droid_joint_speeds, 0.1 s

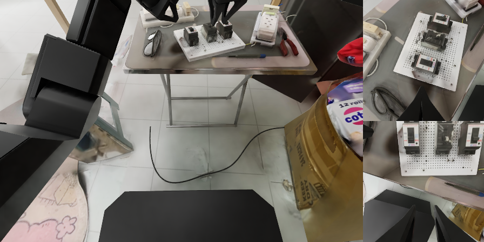R joints -88 22 83 -88 -82 -48 89, 634 -73 133, 16 6 -99, 31 -95 -1, 26. L joints 56 -8 -24 71 46 -27 -84, 707 37 101, 38 -52 -76, -81 -58 0, 0. Torso joints 257. Base. Camera 217 23 347, 51 0 -86, -1 -100 -1

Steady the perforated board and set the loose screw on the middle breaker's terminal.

[0.00, 0.00, 0.00, 0.00, 0.00, 0.00, 0.00, 0.74, 0.00, 0.00, 0.00, 0.00, 0.00, 0.00, 0.00, 1.00, 0.000, 0.029, 0.003, 0.00]
